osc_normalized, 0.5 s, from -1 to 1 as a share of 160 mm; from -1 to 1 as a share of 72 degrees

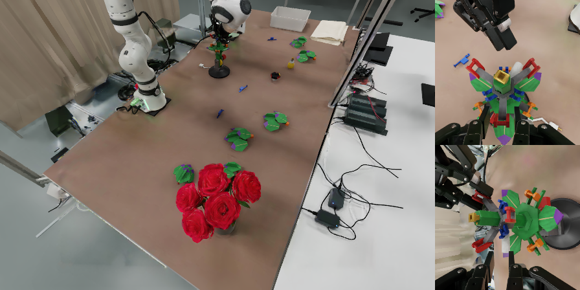R 210 -86 279, -65 33 -68, 70 -9 -71, 24. L 166 19 275, 20 -48 -85, -92 -38 0, 34. Camera 859 -1159 866, -32 51 -80, 86 50 -3

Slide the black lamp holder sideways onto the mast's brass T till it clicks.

[0.000, 0.000, 0.000, 0.000, 0.000, 0.000, 0.46, 0.210, 0.136, 0.252, 0.014, 0.059, 0.156, 0.23]
